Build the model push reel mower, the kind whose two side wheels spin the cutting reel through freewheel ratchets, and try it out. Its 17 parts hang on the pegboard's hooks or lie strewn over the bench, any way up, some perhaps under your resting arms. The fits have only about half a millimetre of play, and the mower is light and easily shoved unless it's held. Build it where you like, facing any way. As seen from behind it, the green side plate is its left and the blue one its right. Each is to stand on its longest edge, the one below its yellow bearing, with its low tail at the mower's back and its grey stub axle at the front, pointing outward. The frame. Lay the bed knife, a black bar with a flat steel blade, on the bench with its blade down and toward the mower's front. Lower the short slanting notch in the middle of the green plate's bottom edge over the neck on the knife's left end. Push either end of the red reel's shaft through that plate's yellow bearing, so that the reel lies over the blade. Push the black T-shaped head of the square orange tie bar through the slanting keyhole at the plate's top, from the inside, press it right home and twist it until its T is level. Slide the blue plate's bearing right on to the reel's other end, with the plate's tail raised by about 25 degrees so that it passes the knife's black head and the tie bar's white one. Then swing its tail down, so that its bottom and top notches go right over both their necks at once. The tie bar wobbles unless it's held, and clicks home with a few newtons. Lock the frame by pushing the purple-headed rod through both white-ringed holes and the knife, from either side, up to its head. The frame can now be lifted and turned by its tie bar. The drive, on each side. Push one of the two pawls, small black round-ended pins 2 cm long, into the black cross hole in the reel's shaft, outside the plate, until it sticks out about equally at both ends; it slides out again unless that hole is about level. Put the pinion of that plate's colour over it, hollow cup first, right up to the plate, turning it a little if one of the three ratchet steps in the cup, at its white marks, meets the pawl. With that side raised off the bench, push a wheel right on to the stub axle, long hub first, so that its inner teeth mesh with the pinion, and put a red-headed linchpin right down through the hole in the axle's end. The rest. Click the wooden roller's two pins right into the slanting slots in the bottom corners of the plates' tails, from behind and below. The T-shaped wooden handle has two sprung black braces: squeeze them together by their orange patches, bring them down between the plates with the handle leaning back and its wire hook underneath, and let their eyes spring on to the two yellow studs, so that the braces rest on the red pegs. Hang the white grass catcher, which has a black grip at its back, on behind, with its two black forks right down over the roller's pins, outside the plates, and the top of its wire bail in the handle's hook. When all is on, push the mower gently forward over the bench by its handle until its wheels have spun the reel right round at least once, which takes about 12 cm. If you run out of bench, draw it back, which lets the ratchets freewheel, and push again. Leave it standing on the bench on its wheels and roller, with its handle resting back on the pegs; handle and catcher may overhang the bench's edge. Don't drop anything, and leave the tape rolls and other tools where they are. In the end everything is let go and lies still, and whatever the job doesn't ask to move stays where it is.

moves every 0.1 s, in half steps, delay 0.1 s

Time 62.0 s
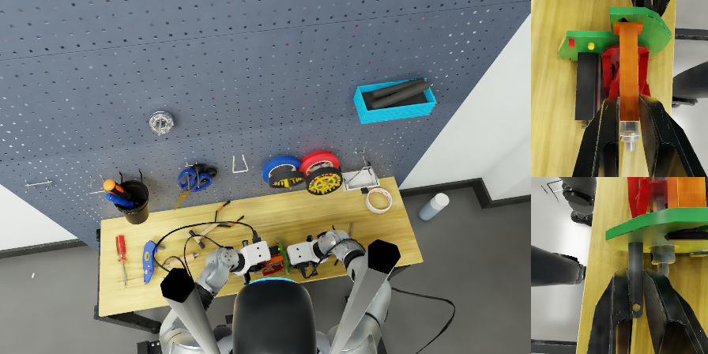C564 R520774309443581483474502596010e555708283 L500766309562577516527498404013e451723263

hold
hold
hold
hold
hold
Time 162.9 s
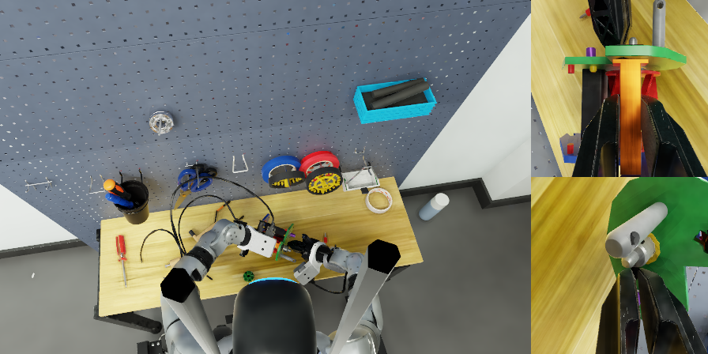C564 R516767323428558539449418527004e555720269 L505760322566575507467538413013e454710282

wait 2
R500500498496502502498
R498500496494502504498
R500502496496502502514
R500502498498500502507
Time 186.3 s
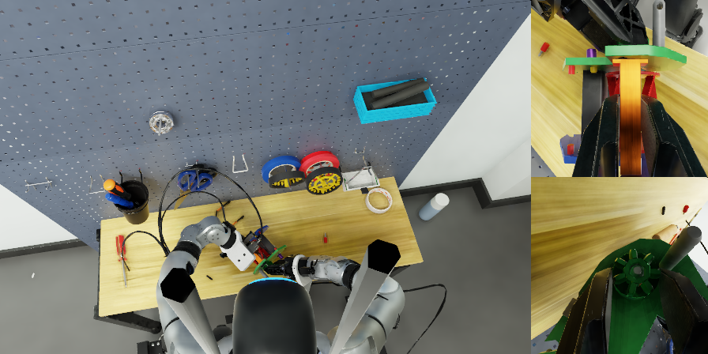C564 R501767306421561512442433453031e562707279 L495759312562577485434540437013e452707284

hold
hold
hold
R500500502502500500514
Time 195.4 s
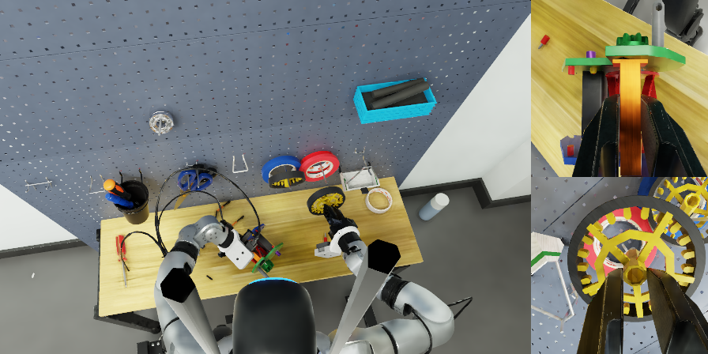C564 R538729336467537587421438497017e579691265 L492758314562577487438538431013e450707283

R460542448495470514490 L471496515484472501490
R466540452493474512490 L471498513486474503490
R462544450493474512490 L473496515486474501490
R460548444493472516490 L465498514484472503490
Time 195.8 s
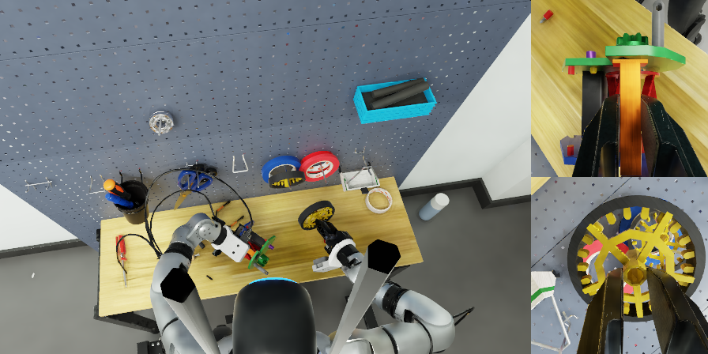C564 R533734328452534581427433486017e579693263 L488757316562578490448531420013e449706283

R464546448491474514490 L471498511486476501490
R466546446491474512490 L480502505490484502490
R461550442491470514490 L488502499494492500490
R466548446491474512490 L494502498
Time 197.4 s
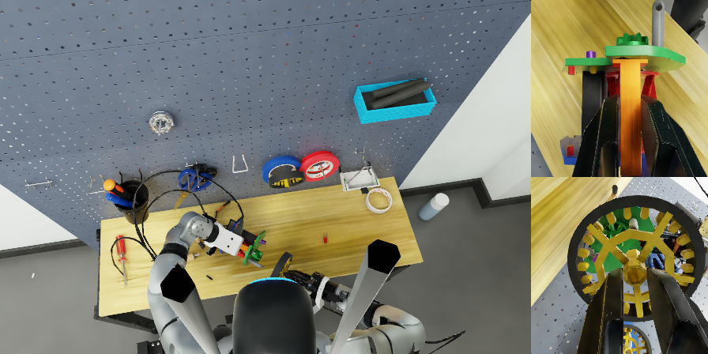C564 R512757300411520541463415463017e571710262 L484757318563577492457526413013e448706282

R487514483494494502490
R482510489494496502490
R478508491494496502490
R478510493494496502490
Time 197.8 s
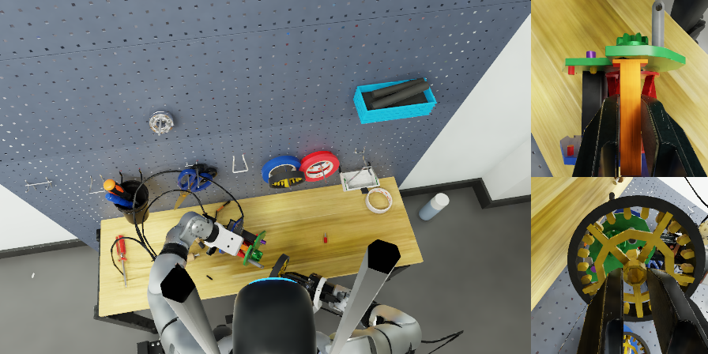C564 R510758300411520540464415462017e569712262 L484757318563577492457526413013e448706282

R478510493494496502490
R482510491494496502490
R491508488494498500490
R493508486494498500490
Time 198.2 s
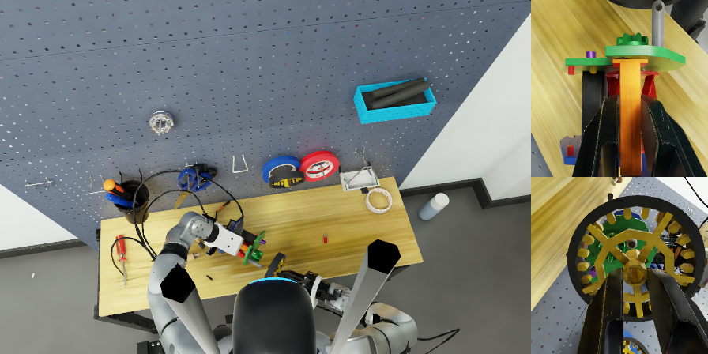C564 R508758301410520540465414462017e568713263 L484757318563577492457526413013e448706282

R493506486494498502490
R493506486494498502490
R493506486494498502490
R495504488
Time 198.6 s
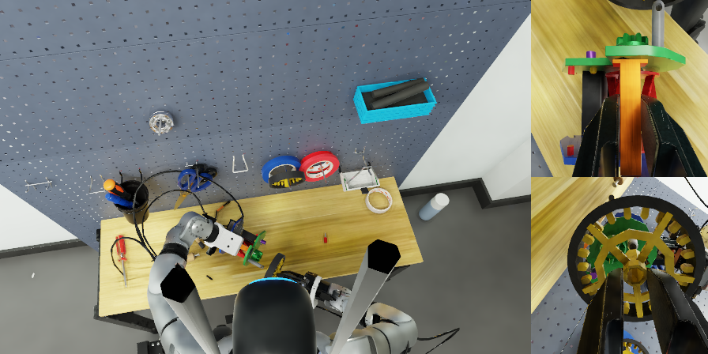C564 R508759300410520539464414463017e568713263 L484757318563577492457526413013e448706282

R496504492
R498502496
hold
hold
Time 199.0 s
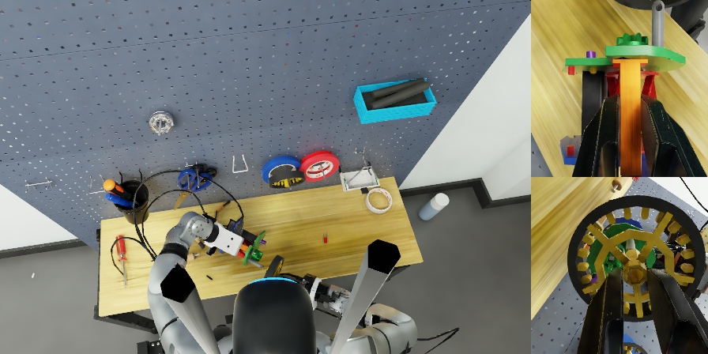C564 R507759299410521538465414464017e568713263 L484757318563577492457526413013e448706282

hold
R496502502506498496490
R494502506514498493490
R492504508521498489490
R492502510523498487490
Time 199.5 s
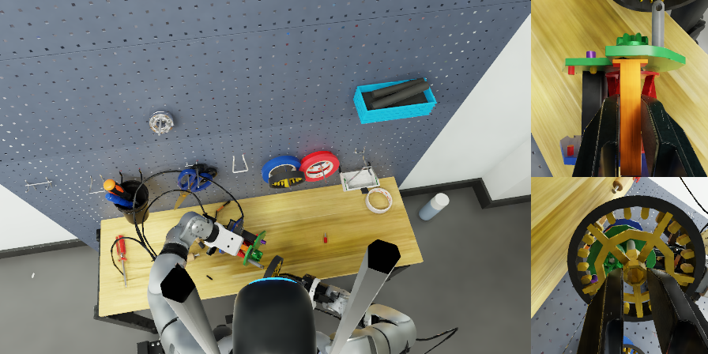C564 R506760299410521539464415461017e567713263 L484757318563577492457526413013e448706282

R490502510516498491490
R487500511510498494490
R487500511
R487500511
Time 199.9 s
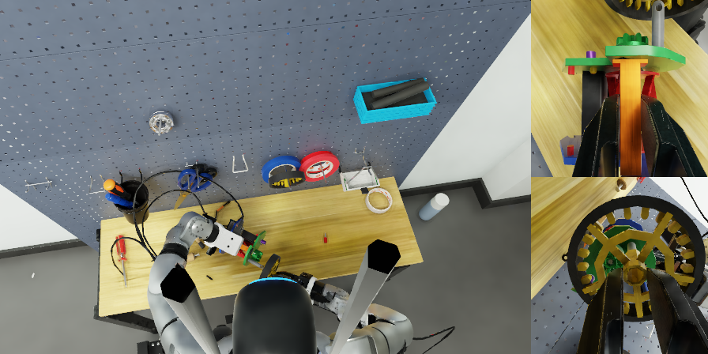C564 R505760300411522539461420455017e566714263 L484757318563577492457526413013e448706282

R492500508
R496500504
hold
hold
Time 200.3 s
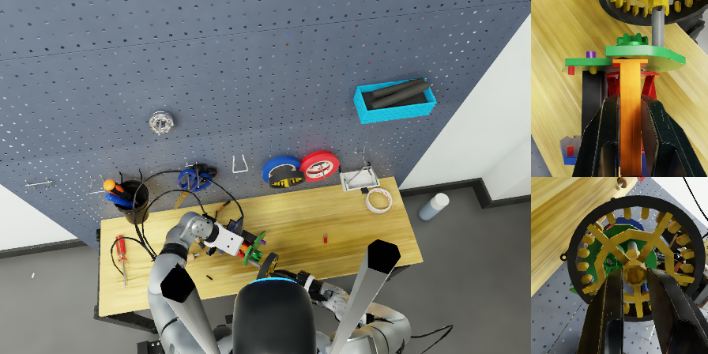C564 R503760301411522540460420455017e565715264 L484757318563578492457525413013e448706282

R490500508
R481502511
R477502515
R475502515
R477502515
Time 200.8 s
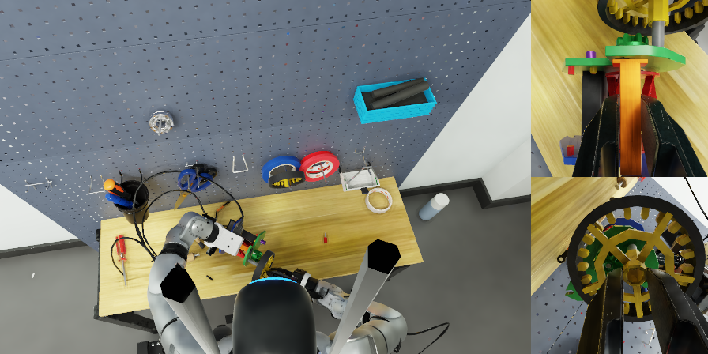C564 R500760303411522540460421454017e563716266 L484757318563578492457526413013e448706282

R479502513
R486502509
R488502507
R488502507
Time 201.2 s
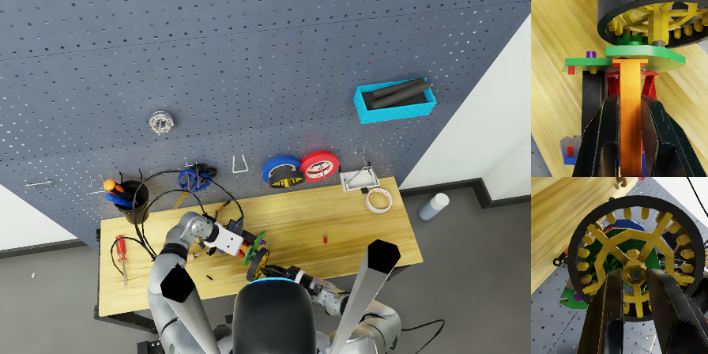C564 R497761305411522540460421454017e561717267 L484757318563578492457526413013e448706282

R486500507
R488500509
R486500507
R486502509
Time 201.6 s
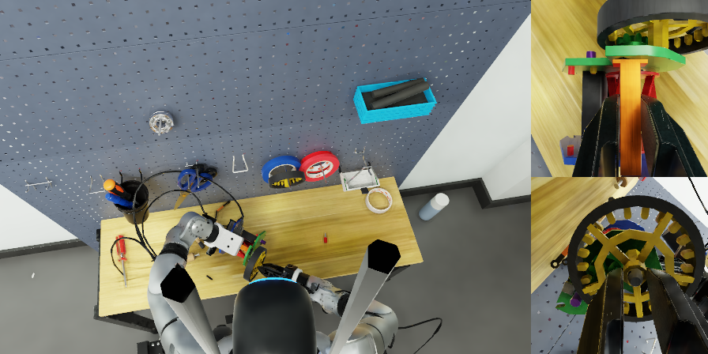C564 R495761306411522540460421453017e560718268 L484757318563578492457525413013e448706282

R492502506
R494500504
R496500502
R496500502
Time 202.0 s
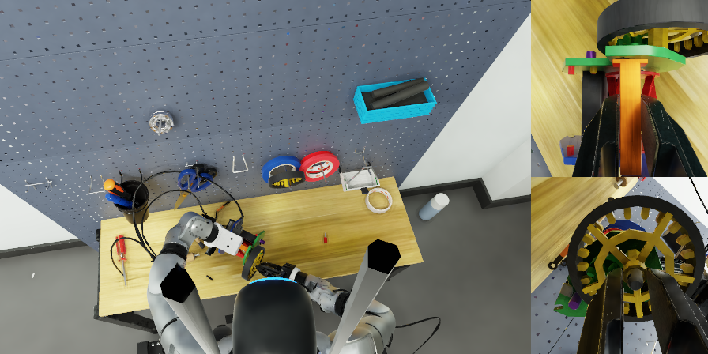C564 R494761307411522539460421453017e559718268 L484757318562578492458525413013e447706282

R498500502
R498500502
R496500502
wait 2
R500498502498500500514
R500498502500500500511
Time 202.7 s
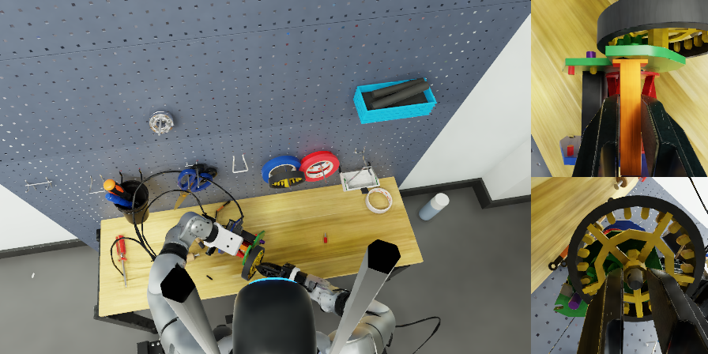C564 R494761307411522539460421453018e559718268 L484757318562578492458525413013e447706282

R498496500500500502507
R498492500
R498494500
R498494500
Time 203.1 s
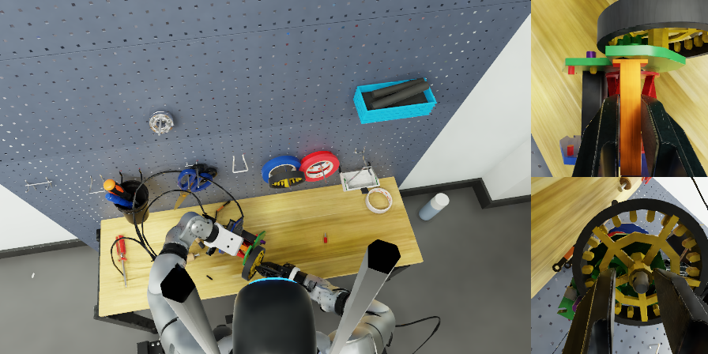C564 R494762307411524539459421454026e559718268 L484757318563578492457526413013e448706282

R522490491
R547486482
R570496491497508486500
R578510504493514472500 L490502502
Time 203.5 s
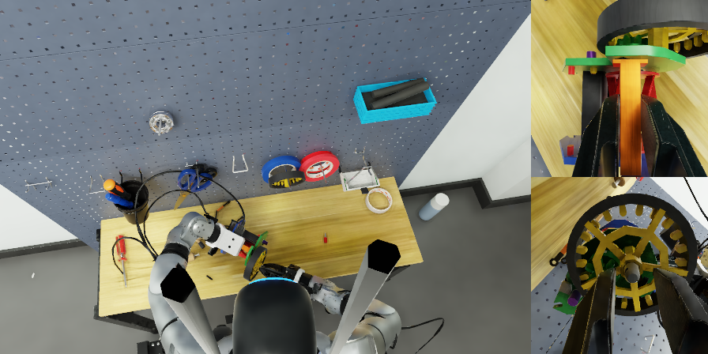C564 R498760305411522539460421454026e562716267 L485757318563577491457526414013e448706282

R581518518490520463500 L490502502
R575522517488520461500 L492502502
R573524519488520459500 L494502500
R567522519488518459500 L496502500
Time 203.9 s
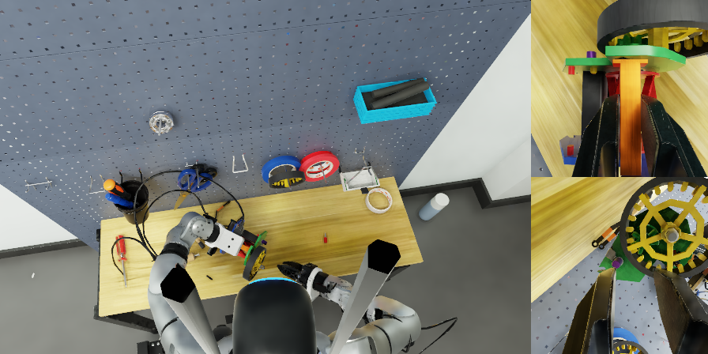C564 R513762308423544547438431463026e570709266 L484757318563577492457526413013e448706282

R567520523490520459500
R565518525490520457500
R561518527490522457500
R557516527488520457500
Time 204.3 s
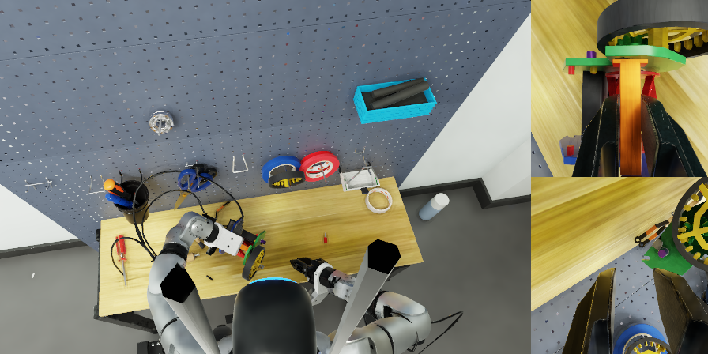C564 R521764312438560551422443473026e573704267 L484757318563577492457526413013e447706282

R559520527488522457500
R563522529490522456500
R565526531490522456500
R565530531490520457500
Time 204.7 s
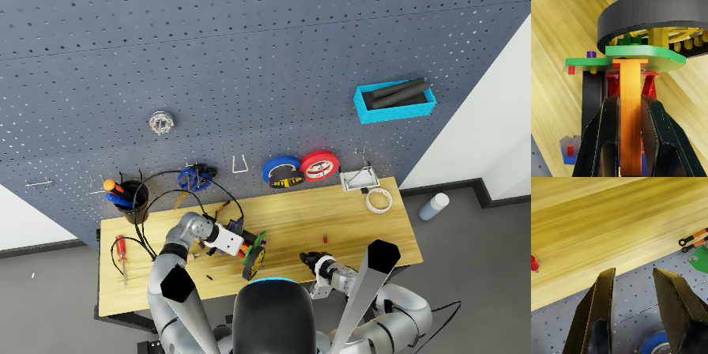C564 R528767317460575553409462485026e572702270 L484757318563577492457526413013e447706282

R571534531490520459500
R571534527490520461500
R565528525492518466500
R547518514495512478500
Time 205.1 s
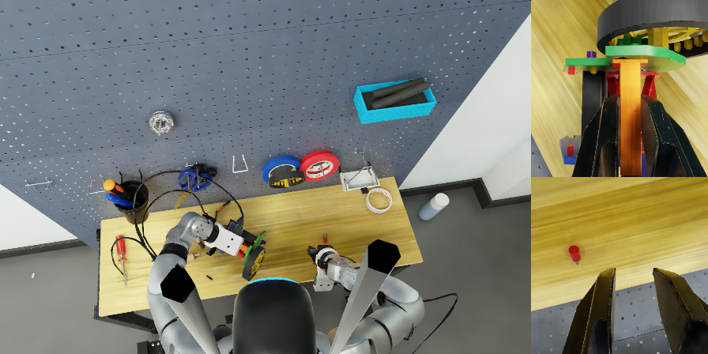C564 R536772322481584552402480495026e570703274 L484757318563577492457526413013e447706282

R542514512497510482500
R539512514497508482500
R539514514497508482500
R539510514497508484500
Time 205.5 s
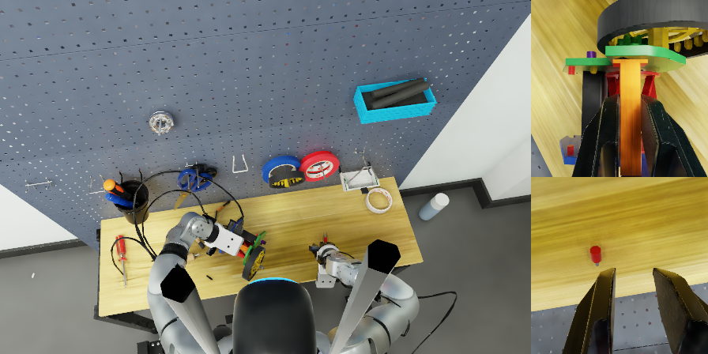C564 R540774324490586550401489499026e567704276 L484757318563577492457526413013e447706282

R538510512497508484500
R536508512497508484500
R536508510497508484500
R536506510499508486500
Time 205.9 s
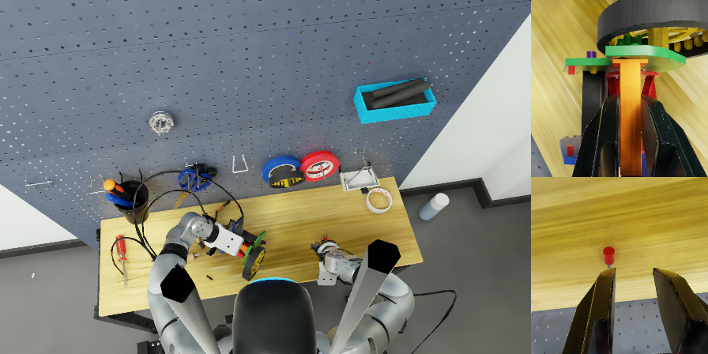C564 R542776326496587549400494501026e566704278 L484757318563577492457526413013e447706282

R530504507498506490500
R526502505500506492500
R522500505500504494500
R520498505500504494500
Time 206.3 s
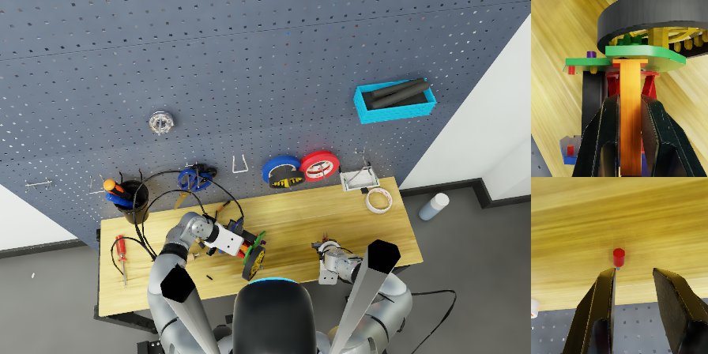C564 R543777326499588548400497503026e565705278 L484757318563577492457526413013e447706282

R520498505500504494500
R520498503500504494500
R516498503
R512498503
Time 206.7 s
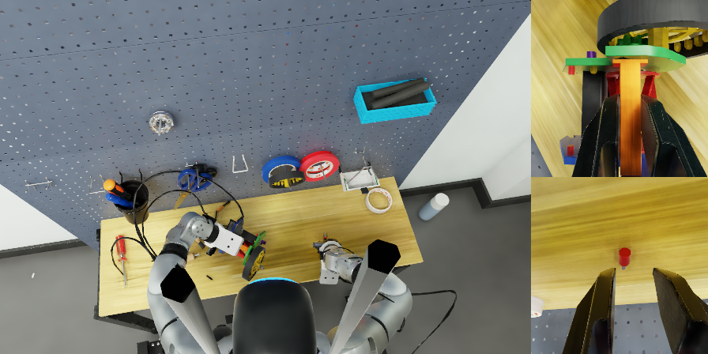C564 R545777326501588548400499504026e565705278 L484757318563577492457526413013e447706282

R508500502
R504500502
hold
hold
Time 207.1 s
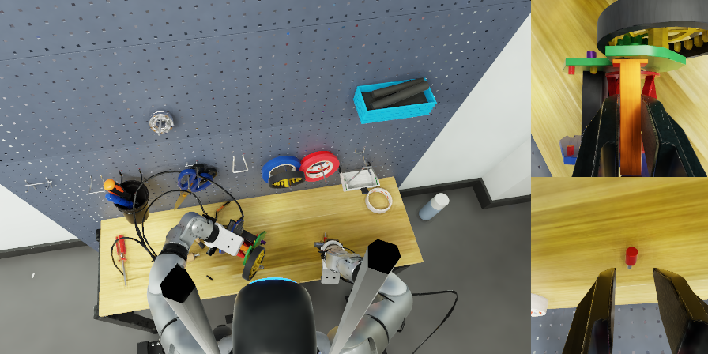C564 R546777327502588548400500505026e565705278 L484757318563577492457526413013e447706282

hold
R500508508
R501516516
R501522516502502500500
R508516510
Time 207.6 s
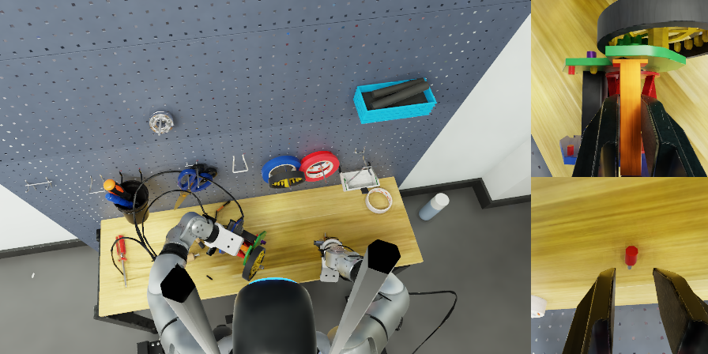C564 R546778328502587548400499506026e563706279 L484757318563577492457526413013e447706282

R502514508
R504514506
R502516508
R502514510
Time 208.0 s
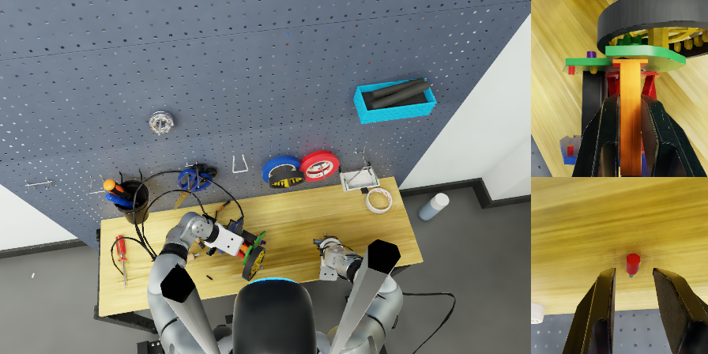C564 R546781330503587549400499507026e560708280 L484757318563577492457526413013e447706282

R502512508
R504510504
R504508502
R500506500498498498474
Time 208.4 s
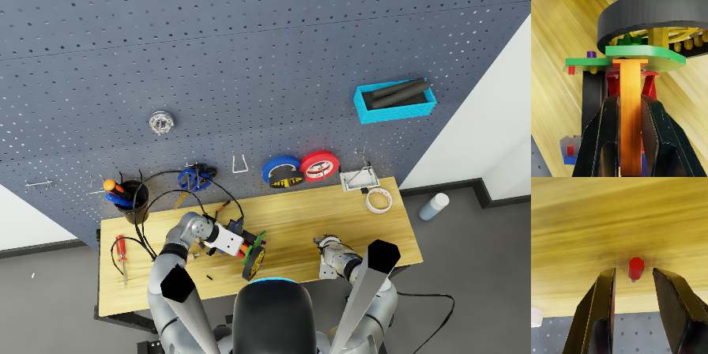C564 R546782331503587549400499507026e559709281 L484757318563577492457526413013e447706282

R498504500498498498474
R498502498500498500488
R498504496500498500492
R498504498500498500492
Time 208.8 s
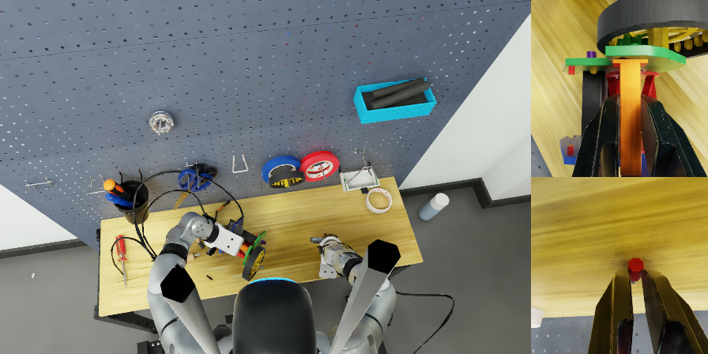C564 R546783332503587549400500507009e558709281 L484757318563577492457526413013e447706282

R500504496500500498492
R500502496
R498502496
R500502496
